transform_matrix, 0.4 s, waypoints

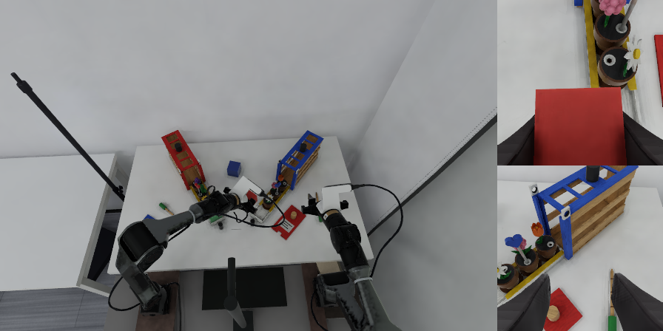R 253 -270 226, 82 7 -57, 9 -100 0, 45. L 313 -34 113, 45 -41 -79, -67 -74 0, 46. Camera -150 -37 1032, 56 -1 -83, -4 -100 -2
right matrix: 0.563 0.086 0.822 0.253 0.051 -0.996 0.069 -0.270 0.825 0.003 -0.565 0.226; gripper: 0.045
left matrix: 0.591 -0.670 0.450 0.313 -0.530 -0.742 -0.409 -0.034 0.608 0.003 -0.794 0.113; gripper: 0.046

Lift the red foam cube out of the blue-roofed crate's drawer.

right matrix: 0.561 0.087 0.823 0.253 0.054 -0.996 0.069 -0.270 0.826 0.006 -0.564 0.227
left matrix: 0.515 -0.752 0.412 0.391 -0.616 -0.659 -0.432 0.006 0.596 -0.031 -0.803 0.093; gripper: 0.044
